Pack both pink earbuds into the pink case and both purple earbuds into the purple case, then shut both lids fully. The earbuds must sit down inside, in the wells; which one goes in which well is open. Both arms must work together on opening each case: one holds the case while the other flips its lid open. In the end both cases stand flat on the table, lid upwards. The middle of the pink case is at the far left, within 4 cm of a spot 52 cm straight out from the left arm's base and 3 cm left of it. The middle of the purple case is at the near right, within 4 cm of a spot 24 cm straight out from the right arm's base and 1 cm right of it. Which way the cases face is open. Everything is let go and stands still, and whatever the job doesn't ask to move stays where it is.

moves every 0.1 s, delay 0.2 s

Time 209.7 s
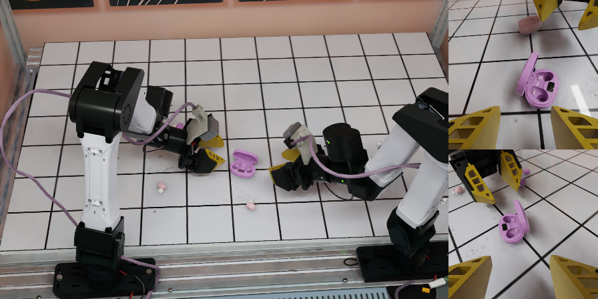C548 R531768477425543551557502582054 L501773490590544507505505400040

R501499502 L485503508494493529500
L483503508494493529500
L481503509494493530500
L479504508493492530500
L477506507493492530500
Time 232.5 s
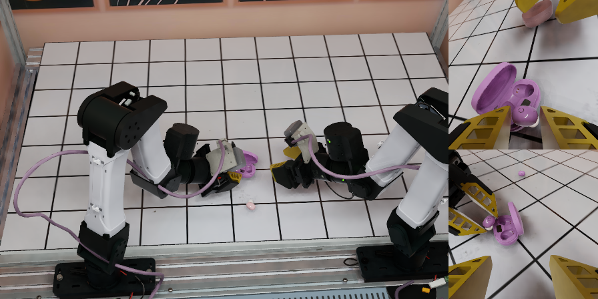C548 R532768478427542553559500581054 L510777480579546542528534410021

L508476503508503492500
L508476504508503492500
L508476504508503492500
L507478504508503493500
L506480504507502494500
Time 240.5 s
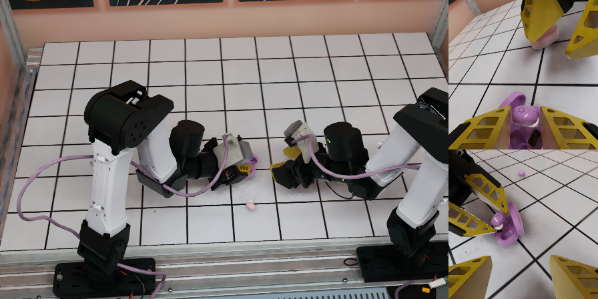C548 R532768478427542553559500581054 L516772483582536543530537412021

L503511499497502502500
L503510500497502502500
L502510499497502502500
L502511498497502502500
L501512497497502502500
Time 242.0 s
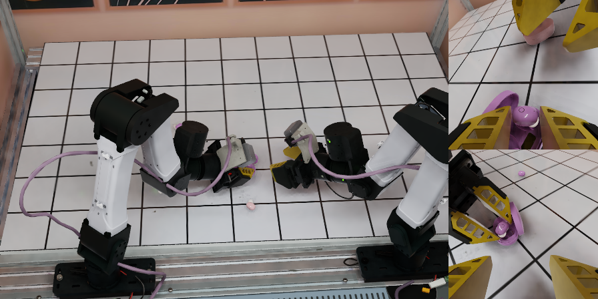C548 R532768478427542553559500581054 L517775482583539540527535410021

L500502501
L500504502
L500505502499499500500
L500503502
L500501502
L500501502
L499501502
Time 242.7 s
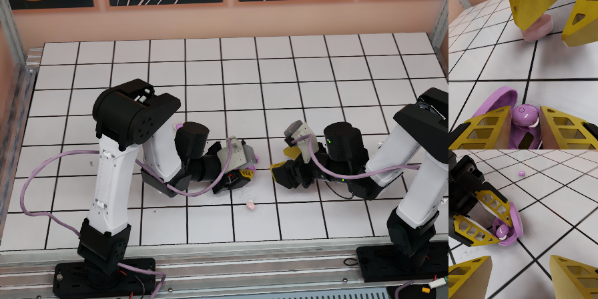C548 R532768478427542553559500581054 L517777482583540539526534410021

L499501502
L499501502
L499501502
L499501502
L499501502
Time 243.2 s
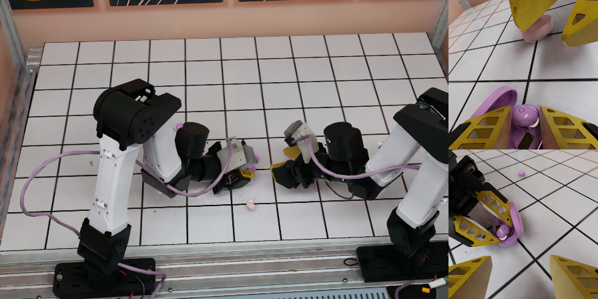C548 R532768478427542553559500581054 L517777482583540539526534410021

L499501502
L498501501
L498501501
hold
L499501500499499501514
L499501500499500501506
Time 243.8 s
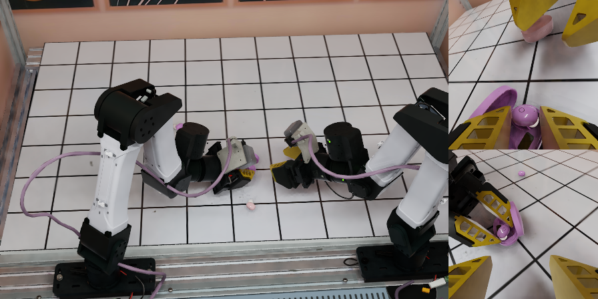C548 R532768478427542553559500581054 L518777482583540539526535410021

hold
hold
hold
hold
L499493497501500500500
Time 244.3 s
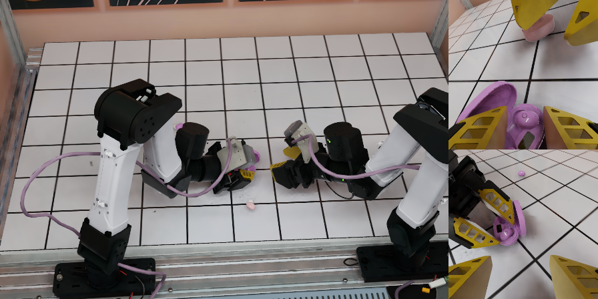C548 R532768478427542553559500581054 L517777483583540540527535410027

L498485495503500498500
L492474492505499497500
L486464488507499495500
L487464494502493495511
L490470502496487496511
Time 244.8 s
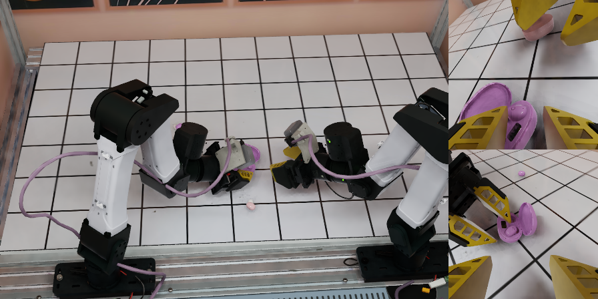C548 R532768478427542553559500581054 L515773481582539541528535411027

R488507499501499502500 L490480509490481497506
R476515499502498503500 L489486511486478497500
R469520499502498503500 L488488512486477497500
R465511503505499506500 L488485516487476496500
R474498508506501508500 L487482520489475495500
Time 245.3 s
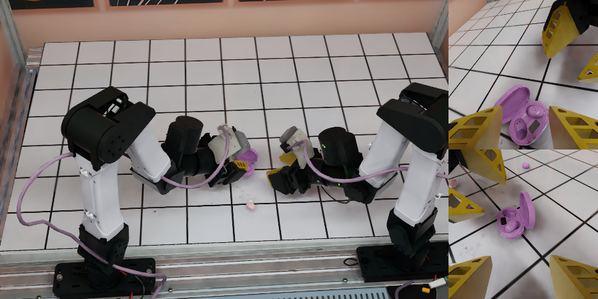C548 R529774476427546550557500582054 L511767482575542552544528415037

R486497508504502506500 L487481521489474494500
R496497506502503504500 L486482521490474494500
R498501504501502502500 L485483521490474494500
R498503502 L484483521491474494500
R499503502 L483483522492473494500
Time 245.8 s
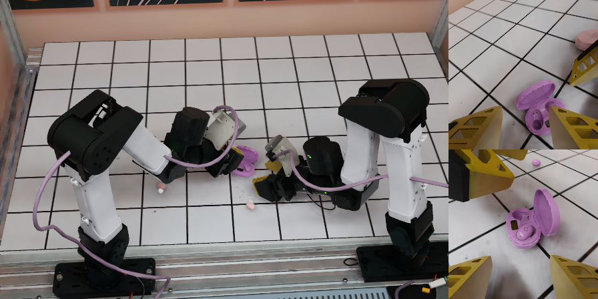C548 R523778477425542550555499583054 L506765488558551564568513428037

R498501502 L481483522494473494500
R498500502 L480483523495473494500
R498501502 L479485523496472494500
R498501502 L479486524496472494500
R498501501 L478489525497471494500
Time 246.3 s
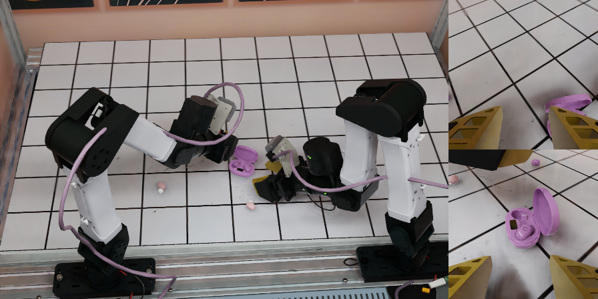C548 R523778477425542551556499583054 L500763495537558572588503452037

L476494525497471496500
L473500525497470497500
L471503525497469498500
L471503525499469498500
L471502525500469498500
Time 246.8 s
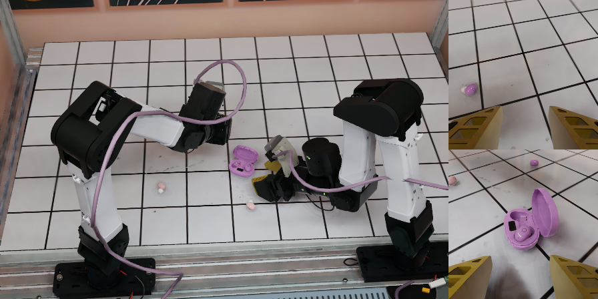C548 R522778477425542551556500583054 L494761503515561578598497483037

L471503523502469499500
L471504522503469500500
L471505521505469501500
L470506520506469502500
L470507518507469503500
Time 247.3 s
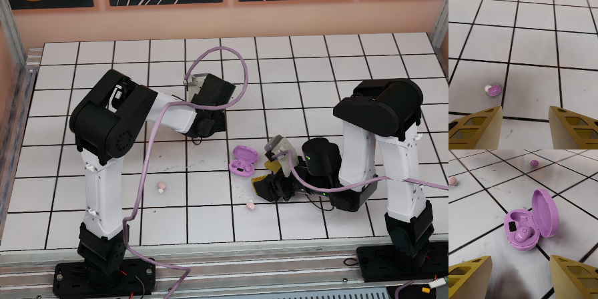C548 R522778477425541552556500583054 L487764511489562578598497517037

L471508516508469504500
L472510513510469505500
L472511510512470506500
L477507505510478506500
L482507501506486506500
